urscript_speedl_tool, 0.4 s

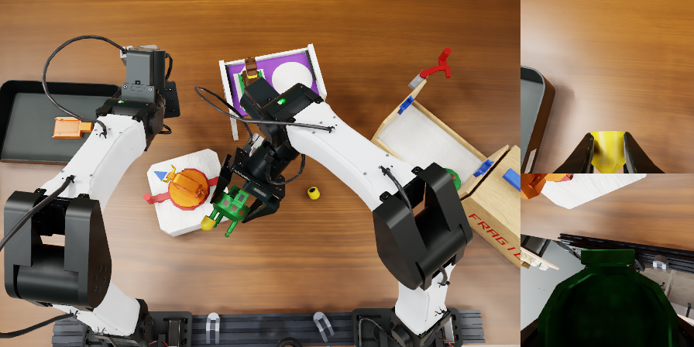R -52 751 178, -57 62 -53, 82 39 -43, 64. L -216 791 415, -17 79 59, 98 9 17, 20. Camera 903, 0 95 30, 100 0 0

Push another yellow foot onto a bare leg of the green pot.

speedl(in_tool([0.000, 0.000, 0.000, 0.00, 0.00, 0.00]), a=5) # right
rq_move(117) # right
speedl(in_tool([-0.047, 0.006, -0.107, -0.02, 0.01, 0.16]), a=5) # left
rq_move(237) # left
